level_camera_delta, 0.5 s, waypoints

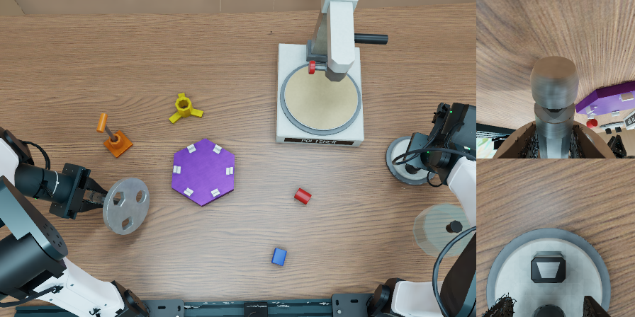R 411 839 312, 16 89 43, 94 -1 -34, 42. L -274 829 202, 65 76 -4, 25 -17 95, 18. Camera 903, 1 94 33, 100 -1 0

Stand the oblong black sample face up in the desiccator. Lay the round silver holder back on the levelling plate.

R499486499501500500501 L500491499501499501482
